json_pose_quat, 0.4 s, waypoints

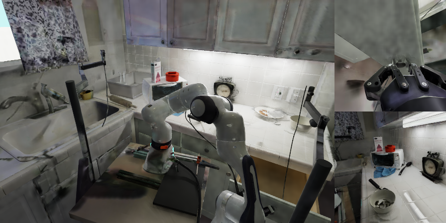R -184 -590 -126, 68 -69 -26, -12 -46 88, 33. Camera -877 -304 676, 86 26 -44, 29 -96 0
{"arm": {"position": [-0.184, -0.590, -0.126], "rotation": [0.502, 0.781, 0.142, 0.343], "gripper": 0.033}}

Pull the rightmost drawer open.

{"arm": {"position": [-0.217, -0.589, -0.133], "rotation": [0.503, 0.783, 0.139, 0.338], "gripper": 0.000}}
